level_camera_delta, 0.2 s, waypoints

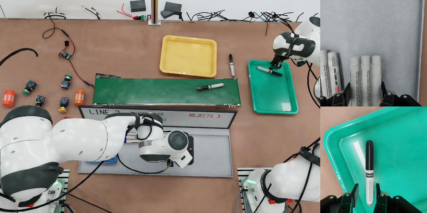R 670 1025 632, 0 100 -1, -37 -1 -93, 34. L 73 1054 136, -1 100 0, -4 0 -100, 52. Camera 1092, 3 94 34, 100 -3 0

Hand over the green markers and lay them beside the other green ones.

R499499498500500500501 L506518501500500498460
